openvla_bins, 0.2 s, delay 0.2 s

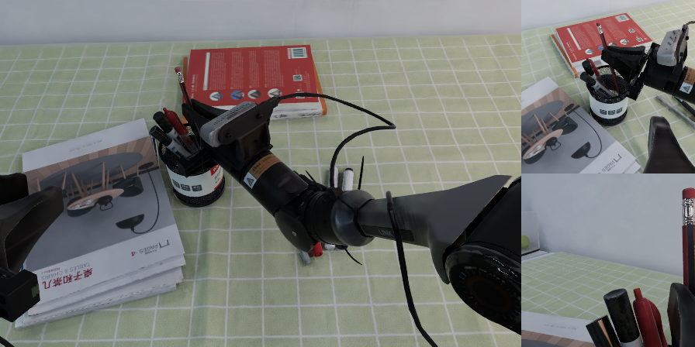R -93 -87 600, -67 -62 41, 74 -51 45, 6. L -166 17 314, 38 -40 84, 91 30 -27, 26. Camera 558, -3 -62 -78

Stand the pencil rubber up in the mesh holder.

128 128 128 127 128 128 46 128 128 128 128 128 128 69
